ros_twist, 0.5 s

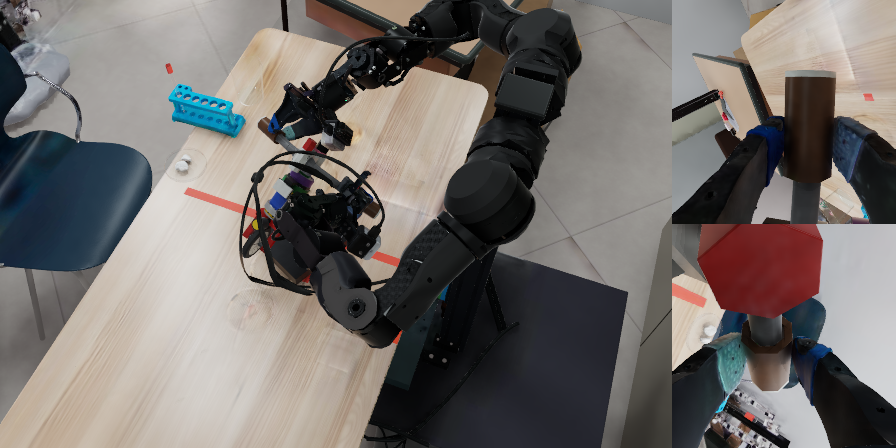R 392 1 278, 64 53 -55, 37 42 83, 25. L 211 49 224, -28 -73 -62, 40 50 -77, 25. Camera -20 739 1240, 21 -52 -83, -93 -38 0

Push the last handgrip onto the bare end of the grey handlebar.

right_twist: {linear: {x: 0.000, y: 0.000, z: 0.000}, angular: {x: 0.00, y: 0.00, z: 0.00}}
right_gripper: {position: 0.000}
left_twist: {linear: {x: 0.012, y: 0.002, z: 0.007}, angular: {x: 0.00, y: 0.00, z: 0.00}}
left_gripper: {position: 0.000}
